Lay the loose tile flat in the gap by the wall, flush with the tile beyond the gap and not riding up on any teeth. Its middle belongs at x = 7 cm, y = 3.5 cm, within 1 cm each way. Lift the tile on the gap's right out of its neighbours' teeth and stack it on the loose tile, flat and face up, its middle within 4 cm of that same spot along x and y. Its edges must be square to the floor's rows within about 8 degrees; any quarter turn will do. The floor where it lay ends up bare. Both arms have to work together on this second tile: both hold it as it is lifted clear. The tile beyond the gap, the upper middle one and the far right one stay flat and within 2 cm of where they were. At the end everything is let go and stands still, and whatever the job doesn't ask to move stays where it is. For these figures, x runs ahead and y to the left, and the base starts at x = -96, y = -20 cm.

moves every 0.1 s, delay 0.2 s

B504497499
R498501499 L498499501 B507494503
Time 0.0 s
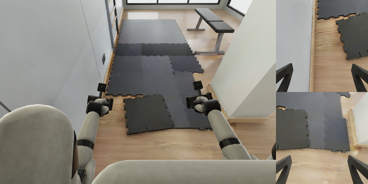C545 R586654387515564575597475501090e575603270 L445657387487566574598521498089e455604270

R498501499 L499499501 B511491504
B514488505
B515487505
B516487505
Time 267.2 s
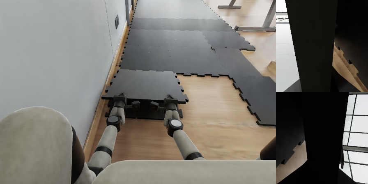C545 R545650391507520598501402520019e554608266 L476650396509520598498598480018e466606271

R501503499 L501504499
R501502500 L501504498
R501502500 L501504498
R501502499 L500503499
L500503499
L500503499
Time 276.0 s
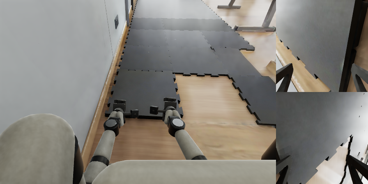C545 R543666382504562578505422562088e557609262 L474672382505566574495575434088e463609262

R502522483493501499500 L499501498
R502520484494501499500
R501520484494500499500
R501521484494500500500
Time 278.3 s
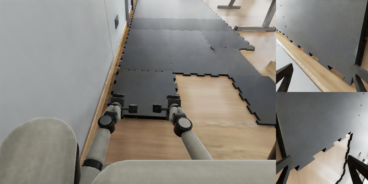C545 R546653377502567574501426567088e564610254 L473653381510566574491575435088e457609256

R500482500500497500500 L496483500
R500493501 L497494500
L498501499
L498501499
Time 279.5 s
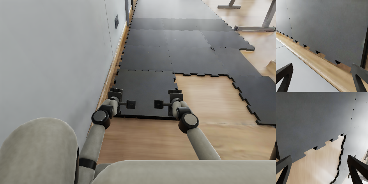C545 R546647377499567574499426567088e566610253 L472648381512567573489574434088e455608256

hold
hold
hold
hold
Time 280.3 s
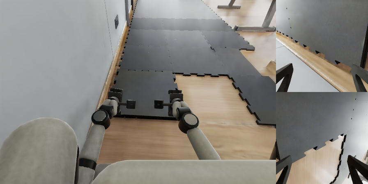C545 R546647377499567574499426567088e567610253 L472648381512567573489574434088e455608256

done
